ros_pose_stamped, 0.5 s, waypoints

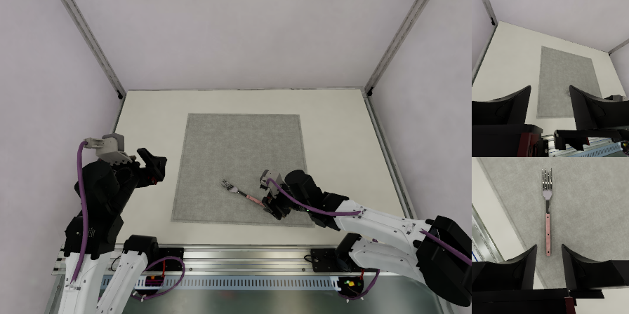R 178 -80 49, 36 66 -65, 88 -48 0, 52. L 221 273 261, 95 -10 -30, -1 -96 29, 82. Camera -115 15 852, 51 2 -86, 1 -100 -2
right_pose: {position: {x: 0.1777, y: -0.0796, z: 0.0491}, orientation: {x: -0.784, y: -0.461, z: -0.358, w: 0.213}}
right_gripper: {position: 0.0520}
left_pose: {position: {x: 0.2206, y: 0.2733, z: 0.2605}, orientation: {x: 0.802, y: 0.081, z: 0.579, w: 0.122}}
left_gripper: {position: 0.0824}

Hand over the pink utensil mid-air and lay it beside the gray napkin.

right_pose: {position: {x: 0.1744, y: -0.0798, z: 0.0116}, orientation: {x: -0.781, y: -0.461, z: -0.362, w: 0.215}}
right_gripper: {position: 0.0510}
left_pose: {position: {x: 0.2206, y: 0.2733, z: 0.2606}, orientation: {x: 0.802, y: 0.081, z: 0.579, w: 0.122}}
